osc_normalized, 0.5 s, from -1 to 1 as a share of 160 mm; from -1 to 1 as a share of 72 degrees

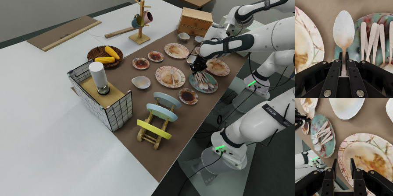R 401 -125 121, -20 61 -76, 23 -73 -64, 30. L 422 161 68, -2 1 -100, -73 -68 1, 8. Camera 263 988 723, 31 -50 -81, -74 -66 11

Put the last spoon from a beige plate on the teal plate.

[0.000, 0.000, 0.000, 0.000, 0.000, 0.000, 0.32, -0.331, -0.247, -0.147, 0.002, 0.000, 0.014, 1.00]
